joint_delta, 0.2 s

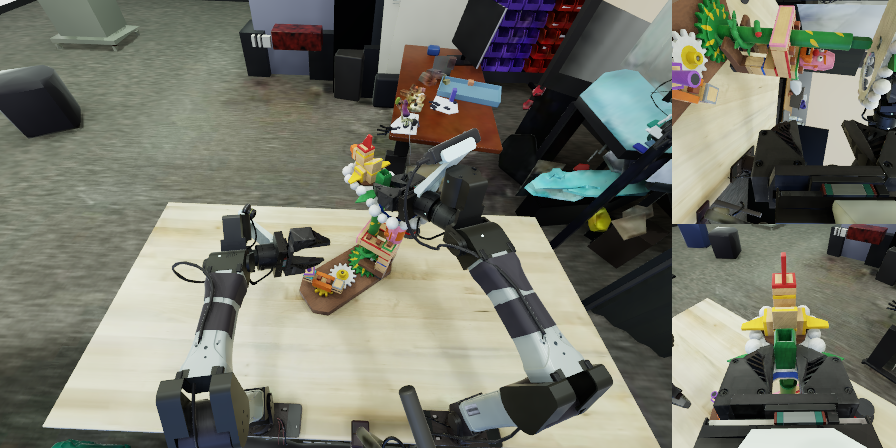R joints 19 89 98 -23 -18 -5, 455 -28 402, 77 59 -23, 61 -79 0, 26. L joints 8 78 68 -40 70 -41, 329 118 284, 36 -90 -25, 8 -24 97, 57. Camera -58 76 865, 63 1 -78, 4 -100 2

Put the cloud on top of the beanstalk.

R498496494513498499474 L500500500500500500501
